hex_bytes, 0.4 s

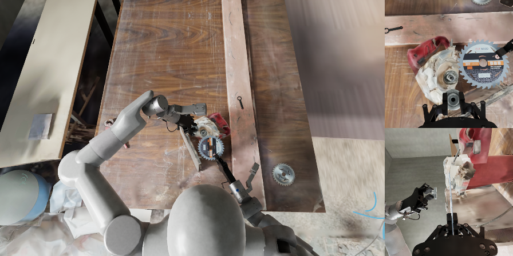R 110 994 268, -50 1 87, 0 100 -1, 1. L 7 931 390, 57 82 2, 3 0 -100, 20. Camera 1187, 0 92 38, 100 0 0

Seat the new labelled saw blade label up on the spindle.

81780A8FE80F7E37D9FFF800800800800800800DB4
